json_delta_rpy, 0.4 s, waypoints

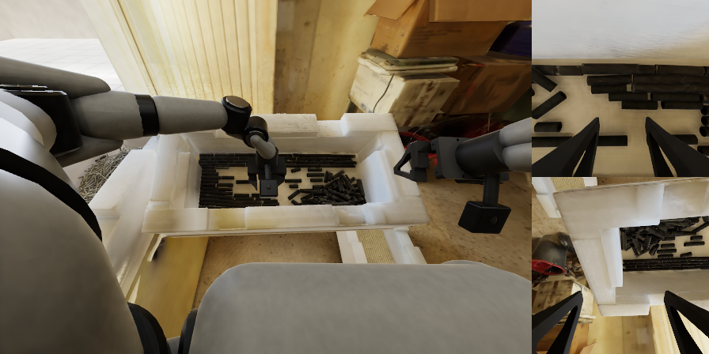R 325 -249 136, 56 3 -83, 1 100 5, 89. L 424 63 -29, -1 3 -100, -5 100 3, 50. Base. Camera 62 61 386, 70 0 -72, 1 -100 0

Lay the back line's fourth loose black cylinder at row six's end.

{"right": {"position": {"x": 0.0, "y": -0.2, "z": 0.0}}, "left": {"position": {"x": 54.3, "y": -144.7, "z": 25.8}, "rotation": {"roll": 0.8, "pitch": -15.7, "yaw": -1.2}, "grip": 0.63}}
